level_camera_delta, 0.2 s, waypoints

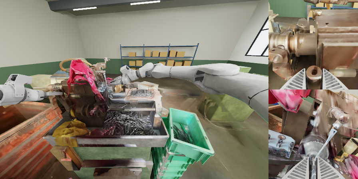R -195 239 604, -91 38 18, 1 -42 91, 13. L -548 265 468, 1 47 88, 100 0 -1, 29. Base. Camera 359, 0 45 89, 100 0 0

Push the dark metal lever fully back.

R500500500500500500501 L499500502499499500471 B500500500
